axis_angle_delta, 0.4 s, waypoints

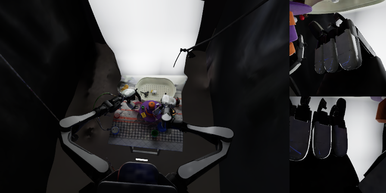R 446 -91 143, 36 67 -65, -88 47 -1, 87, tips 31 130 72, 33 14 80, 22 74 7, 37 72 -7, 50 71 -23. L 481 49 107, -23 -83 -51, 96 -27 0, 41, tips 24 -104 79, 24 -38 81, 19 -76 9, 34 -74 0, 49 -77 -18. Camera -94 -8 1162, 52 1 -86, 4 -100 1

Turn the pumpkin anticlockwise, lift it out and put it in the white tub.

right position: -0.6 1.2 0.1; rotation: 0.36 0.00 0.93 2.1; gripper: 9.3; thumb: 0.0 0.0 0.0; index: 0.0 0.0 0.0
left position: -1.0 -1.8 -1.0; rotation: -0.76 0.51 -0.41 0.9; gripper: 3.9; thumb: 0.0 0.1 0.0; index: 0.0 0.0 0.0
